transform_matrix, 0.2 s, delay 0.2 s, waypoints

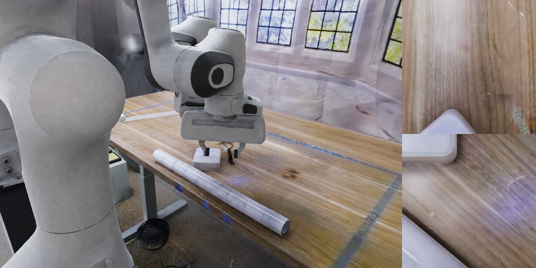R 361 -222 106, -1 1 -100, 62 -78 -1, 61. L 467 -51 128, 1 -1 -100, 100 -4 1, 76. Camera -106 -632 418, 64 66 -39, 72 -69 0
right matrix: 0.781 0.624 -0.006 0.361 0.624 -0.781 0.007 -0.222 0.000 -0.009 -1.000 0.106; gripper: 0.061
left matrix: 0.041 0.999 0.012 0.467 0.999 -0.040 -0.007 -0.051 -0.007 0.012 -1.000 0.128; gripper: 0.076

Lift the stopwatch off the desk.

right matrix: 0.911 0.412 0.002 0.368 0.412 -0.911 0.001 -0.172 0.002 0.000 -1.000 0.116
left matrix: 0.080 0.997 0.004 0.531 0.997 -0.080 0.003 -0.057 0.004 0.003 -1.000 0.128; gripper: 0.078
